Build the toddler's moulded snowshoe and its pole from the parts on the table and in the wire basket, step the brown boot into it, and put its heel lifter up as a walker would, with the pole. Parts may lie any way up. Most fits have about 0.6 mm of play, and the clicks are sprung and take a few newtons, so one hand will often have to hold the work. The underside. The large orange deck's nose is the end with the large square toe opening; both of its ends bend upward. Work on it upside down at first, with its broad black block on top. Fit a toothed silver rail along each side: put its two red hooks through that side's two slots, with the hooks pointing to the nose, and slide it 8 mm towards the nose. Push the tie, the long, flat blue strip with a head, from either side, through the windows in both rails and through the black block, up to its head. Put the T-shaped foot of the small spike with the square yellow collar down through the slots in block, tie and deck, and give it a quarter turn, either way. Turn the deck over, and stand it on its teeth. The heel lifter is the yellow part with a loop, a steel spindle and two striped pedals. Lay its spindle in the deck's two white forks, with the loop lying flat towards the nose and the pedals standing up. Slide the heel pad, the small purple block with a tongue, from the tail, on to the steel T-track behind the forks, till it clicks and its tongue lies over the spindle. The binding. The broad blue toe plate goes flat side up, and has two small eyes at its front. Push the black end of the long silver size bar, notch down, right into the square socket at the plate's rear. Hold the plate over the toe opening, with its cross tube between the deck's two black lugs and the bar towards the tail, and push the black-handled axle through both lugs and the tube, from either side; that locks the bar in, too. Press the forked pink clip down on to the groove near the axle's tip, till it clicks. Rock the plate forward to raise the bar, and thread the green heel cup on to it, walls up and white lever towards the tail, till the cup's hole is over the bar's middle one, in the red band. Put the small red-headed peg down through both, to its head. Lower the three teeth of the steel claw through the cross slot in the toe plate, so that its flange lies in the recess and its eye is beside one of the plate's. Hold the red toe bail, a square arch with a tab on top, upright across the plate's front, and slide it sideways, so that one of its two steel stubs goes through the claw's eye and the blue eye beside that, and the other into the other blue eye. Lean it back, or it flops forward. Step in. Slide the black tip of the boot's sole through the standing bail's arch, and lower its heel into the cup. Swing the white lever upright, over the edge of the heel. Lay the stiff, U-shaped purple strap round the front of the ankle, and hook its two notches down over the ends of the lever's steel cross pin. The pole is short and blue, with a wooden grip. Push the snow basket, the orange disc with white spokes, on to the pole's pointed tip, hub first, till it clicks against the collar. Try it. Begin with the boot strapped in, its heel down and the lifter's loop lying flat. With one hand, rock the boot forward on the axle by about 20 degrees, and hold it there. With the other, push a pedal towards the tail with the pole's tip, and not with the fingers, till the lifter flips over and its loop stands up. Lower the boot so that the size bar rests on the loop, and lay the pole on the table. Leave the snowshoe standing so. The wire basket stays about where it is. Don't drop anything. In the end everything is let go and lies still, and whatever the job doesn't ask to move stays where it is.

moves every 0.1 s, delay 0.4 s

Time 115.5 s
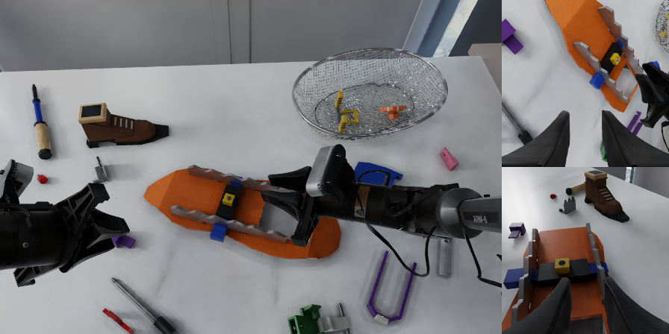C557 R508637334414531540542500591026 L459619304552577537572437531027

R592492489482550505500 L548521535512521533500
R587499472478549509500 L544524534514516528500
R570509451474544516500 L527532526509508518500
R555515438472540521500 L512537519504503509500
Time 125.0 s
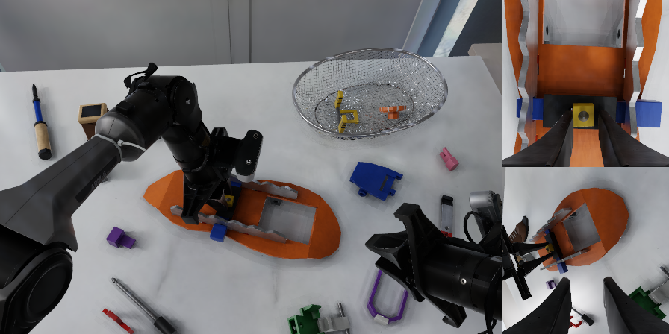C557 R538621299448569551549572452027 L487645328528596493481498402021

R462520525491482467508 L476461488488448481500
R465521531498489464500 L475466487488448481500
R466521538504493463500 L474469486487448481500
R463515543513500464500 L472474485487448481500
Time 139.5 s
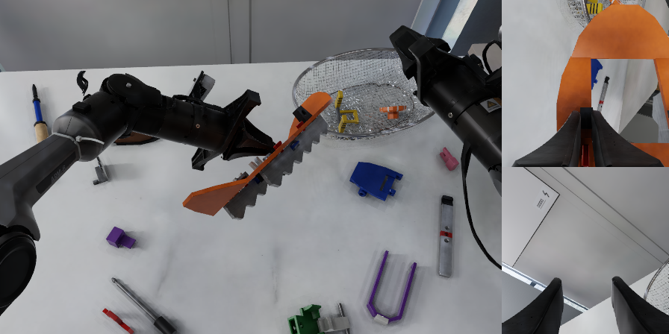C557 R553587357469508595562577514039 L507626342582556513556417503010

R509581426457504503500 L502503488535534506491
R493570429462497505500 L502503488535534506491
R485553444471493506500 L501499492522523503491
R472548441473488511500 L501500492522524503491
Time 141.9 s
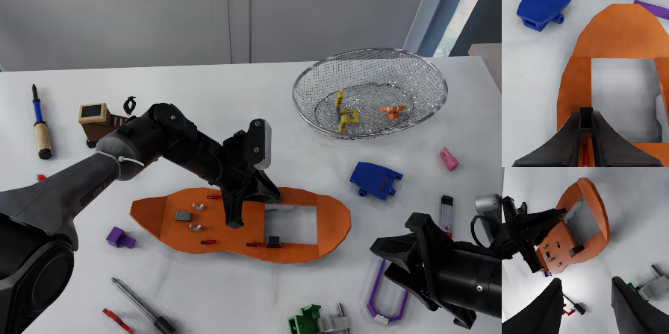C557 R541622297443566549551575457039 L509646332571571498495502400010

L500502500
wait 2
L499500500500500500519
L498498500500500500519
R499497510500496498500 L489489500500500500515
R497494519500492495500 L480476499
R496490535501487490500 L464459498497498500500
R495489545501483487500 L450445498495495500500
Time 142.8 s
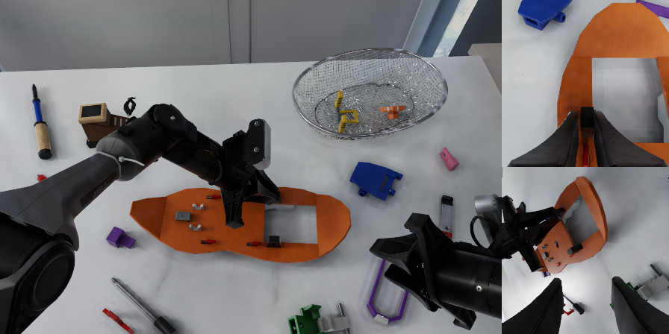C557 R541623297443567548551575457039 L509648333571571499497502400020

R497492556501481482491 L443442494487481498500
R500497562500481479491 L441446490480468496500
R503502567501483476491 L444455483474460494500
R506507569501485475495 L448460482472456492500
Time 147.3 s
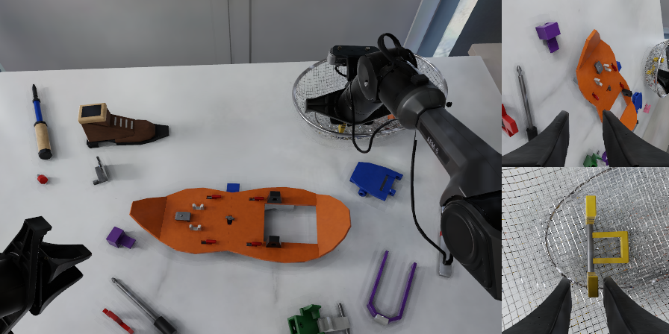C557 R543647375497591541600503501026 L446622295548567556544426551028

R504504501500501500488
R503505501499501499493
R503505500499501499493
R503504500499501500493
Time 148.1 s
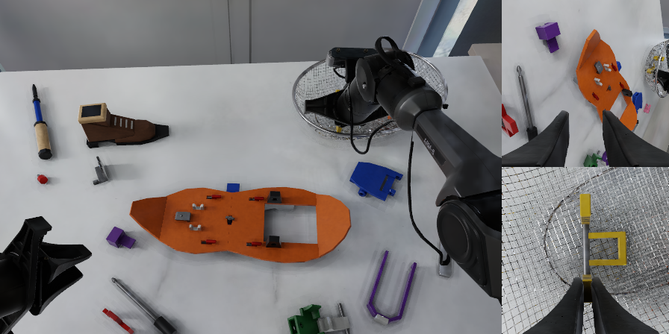C557 R542649375497591541600503501008 L446622295548567556544426550028

R502503499
R501503499
R501503499
R501503499
R501503499
R500503499
R500502499
R500502499
R500502499
R500502499
R500502499
R500502499
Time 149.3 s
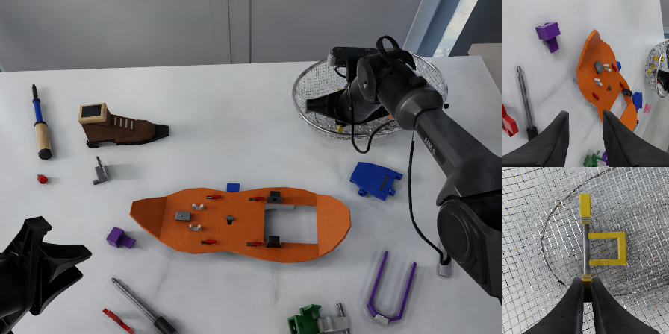C557 R543649376497591541600503500008 L446622295548567556544426550028

R501502499
R500502499
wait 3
R499487500
R498472501
R494449500502500501493
R490427499504500501493
R474411496510500503493
R459400490513500504493
R437417479512500504493
R421437470510500504493
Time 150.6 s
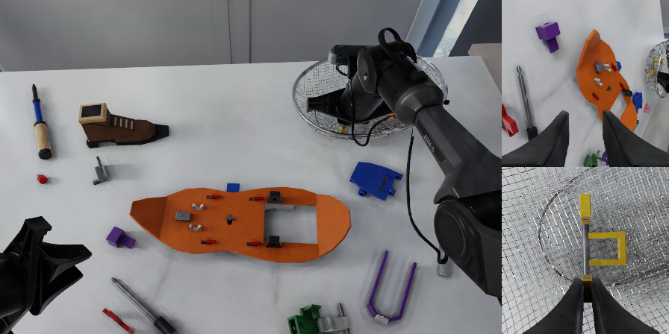C557 R544646374499593536600501499008 L446622295548567556544426550028

R415458460507500504493
R415471454505501504493
R420476450505501504493
R424476448506501504493
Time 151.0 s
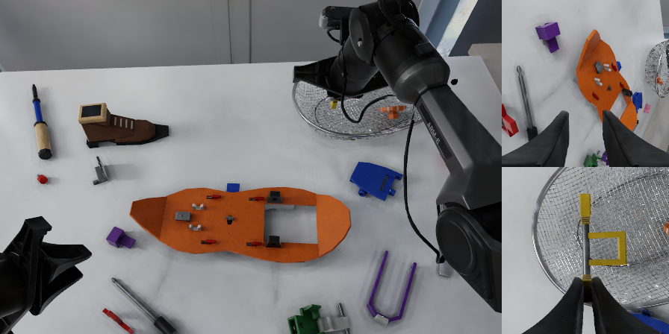C557 R532625369498591541600504498008 L446622295548567556544426550028

R429478444506501504493
R431479441506501505493
R435487438506501504493
R439495436505501504493
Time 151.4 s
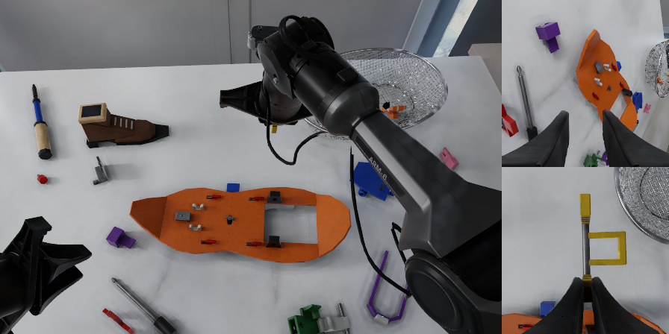C557 R506622351498592540600504497008 L446622295548567556544426550028

R453514448503500501493
R466530462502500499493
R480532482
R488531496503500502493
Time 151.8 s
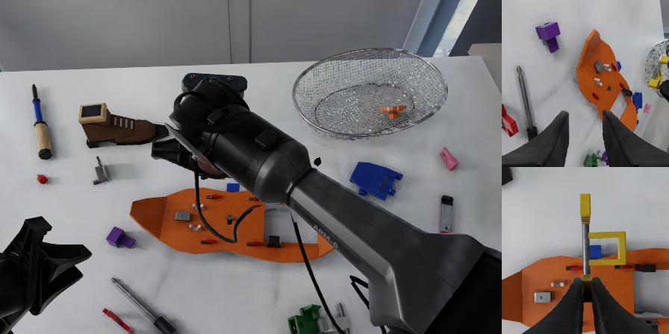C557 R487624329500592540600502495008 L446622295548567556544426550028

R491513503504499503493
R490496505505499505493
R490490503504498504493
R490490502503498504493
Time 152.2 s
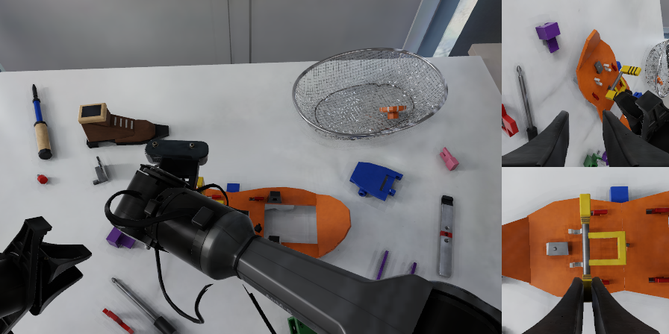C557 R479638316505592538600497494008 L446622295548567556544426550028

R490490502503498504493
R490490502503498504493
R490490502503498504493
R492491501502498504493
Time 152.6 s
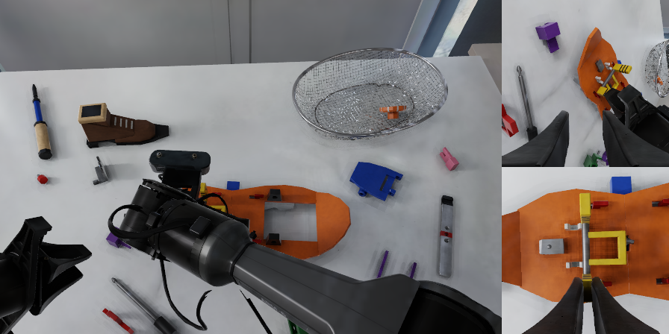C557 R480641316506592539600497493008 L446622295548567556544426550028

R495492500501499502493
R498493500
R500494500
R501494500
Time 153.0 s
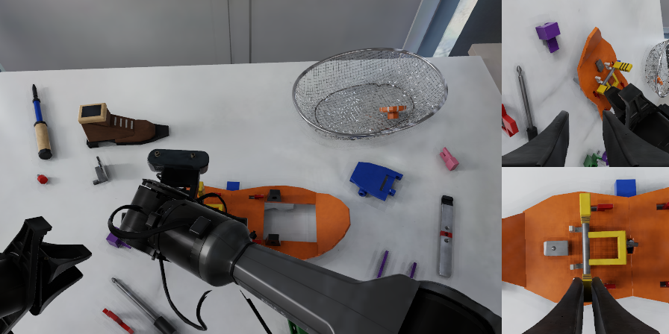C557 R478641317503591541600499495008 L446622295548567556544426550028

R502496499
R502498499
hold
hold
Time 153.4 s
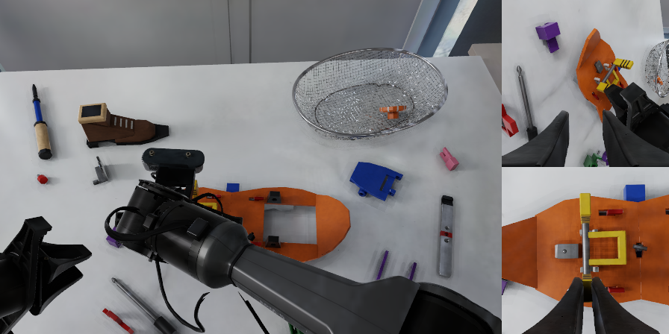C557 R476640317501591542600501496008 L446622295548567556544426550028

hold
hold
R501503501
R501506501
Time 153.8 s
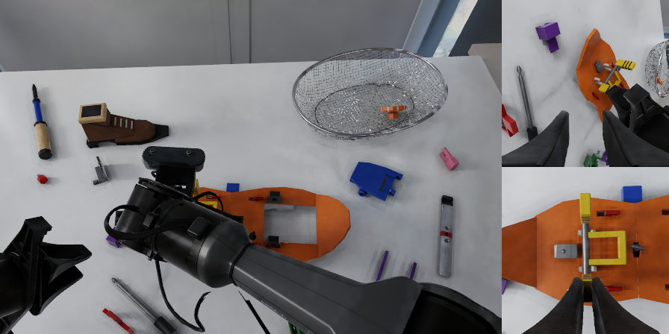C557 R477639317502591542600500495008 L446622295548567556544426550028

R502508502500501500493
R503508501
R502508501
R502507502
R501506502
R501506502
R501506502
R502506502
R502505501
R502504501
R501502500
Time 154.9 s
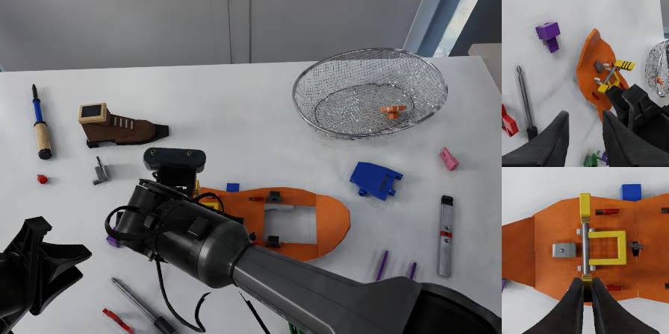C557 R477639317502591541600500495008 L446622295548567556544426550028

hold
hold
hold
R498500500
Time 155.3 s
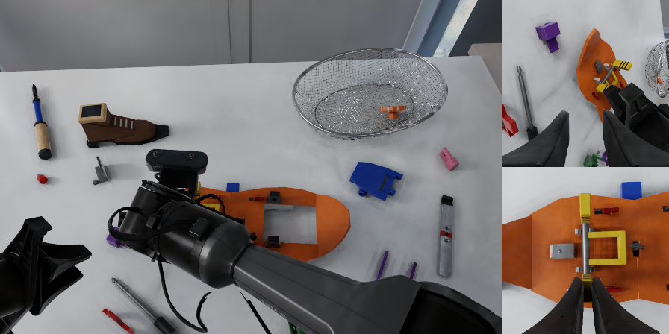C557 R477641317502591541600500494008 L446622295548567556544426550028

R497500499500499501493
R498501499
R498502499
R499502499
R499502499
R499502499
R499502500
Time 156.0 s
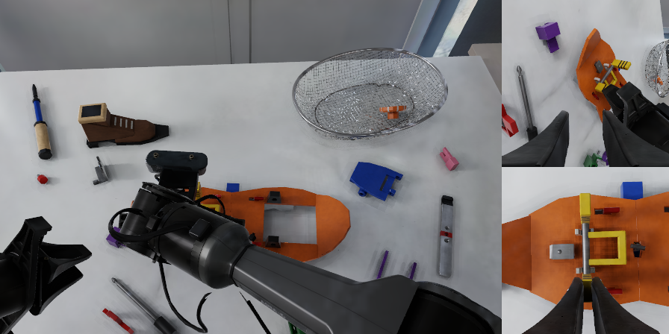C557 R477642317502591541600500495008 L446622295548567556544426550028

R499503500
R499504500
R500504500
R500503500
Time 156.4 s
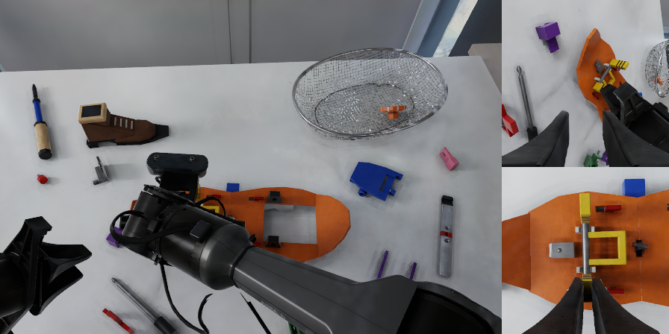C557 R477643317501591541600501495008 L446622295548567556544426550028

hold
hold
hold
hold
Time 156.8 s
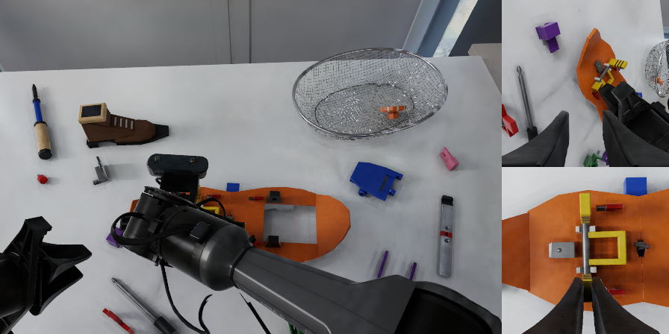C557 R477643317501591541600501495008 L446622295548567556544426550028

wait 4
R499499499
R499498499
R499498499500500500518
R499498499500500500518
R499487494500500500514 L506500503494503499500
R498475488 L512500506489505498500
R505458480497500501500 L517502512479506499500
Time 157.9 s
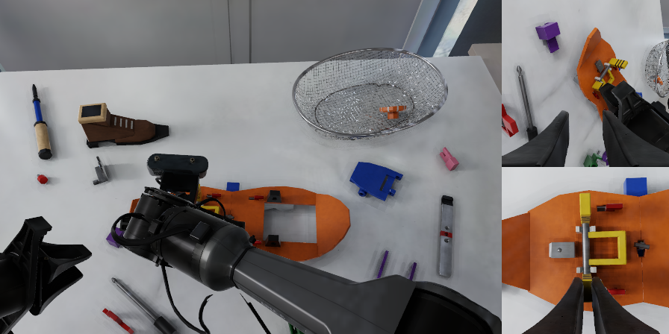C557 R477643317501591542600501495009 L446622295548567556544426550028

R512444474494500502500 L519505515471506502500
R538455472484500509500 L512512520465500510506
R562472473475499516500 L504519522462496518506
R574484475474502525500 L492524530466486527505
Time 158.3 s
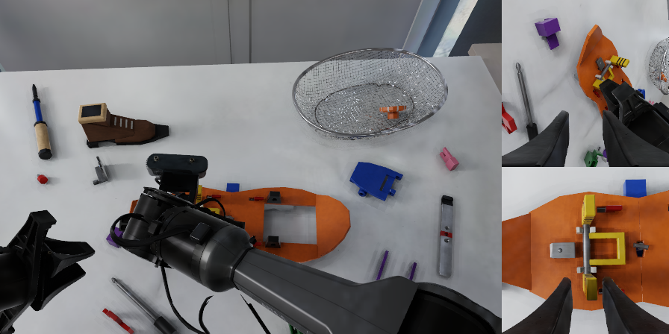C557 R477641316501591542600501495025 L448622296550570550545429554028

R570486476478505531500 L483526536471480534500
R558481477488509536500 L479527540481477535500
R551477480496513538500 L479529539489476533500
R550477486505521536500 L486533526496484522500
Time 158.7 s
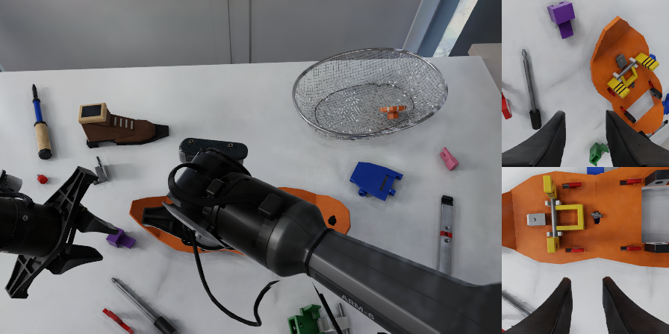C557 R491629307493597523599509492025 L452626303543588520552458574034

R552478491512526533500 L493537515499491511500
R554484494516530526500 L498526507501497504500
R555489496518532521500 L500514506
R548493498516528514500 L502505505
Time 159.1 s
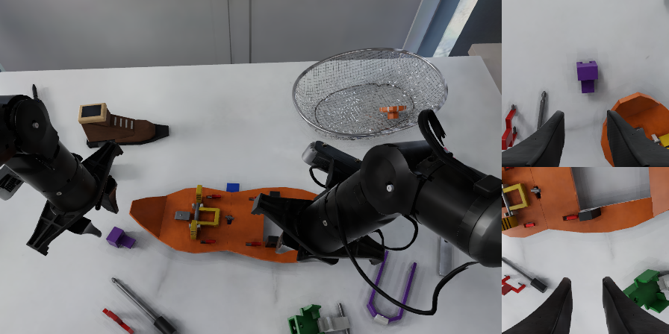C557 R515626300460591509587541473025 L445635315507600503542494590035

R541496498513524509500 L502503504
R523494501509514504500 L502503504
R509493503506506502500 L502502504
R501491504505501501500 L501502503
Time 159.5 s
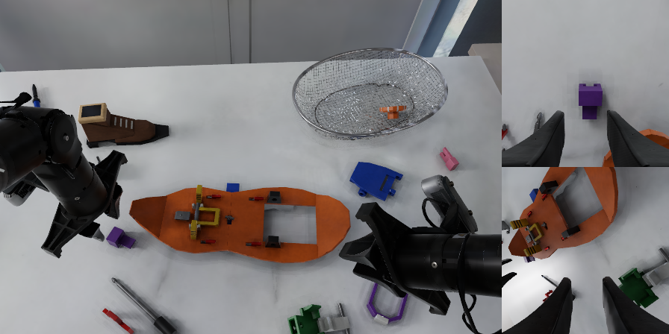C557 R533624297444574537558567454025 L444642316500600501539499592035

R498491503504499501500 L501502502
R498492502503499501500
R498492503503499501500
R498493502
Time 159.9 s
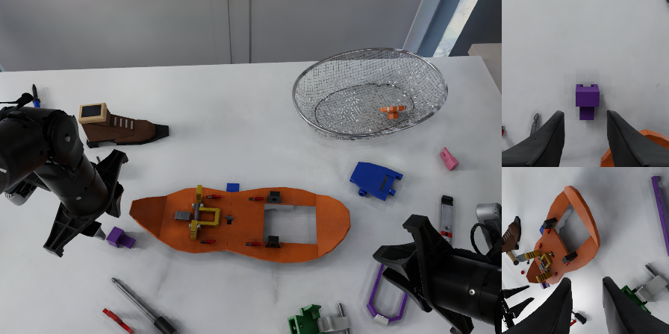C557 R542625297449569551547572449025 L444643317500600502538498592035

R498495502
R498496501
R498497501
R498498501
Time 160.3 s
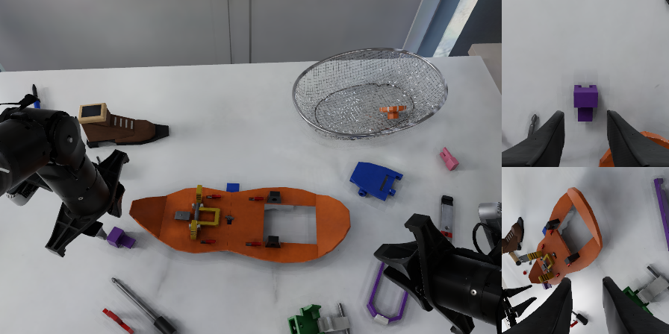C557 R542624297449568553546573450025 L444643317500600502538498592035

hold
hold
hold
hold
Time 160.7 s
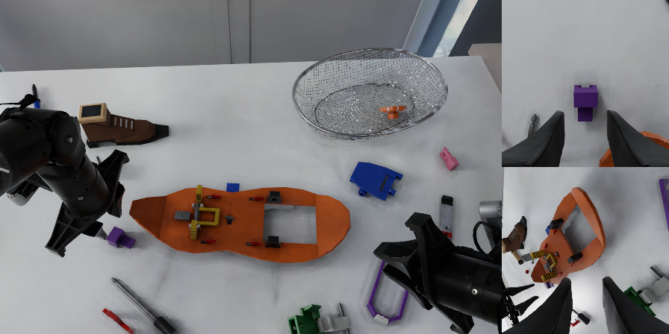C557 R542623297448567553546574451025 L444643317500600502538498592035

L500509500500499499500
L500517501
L501522500
L500518499
L500515499
L500512499
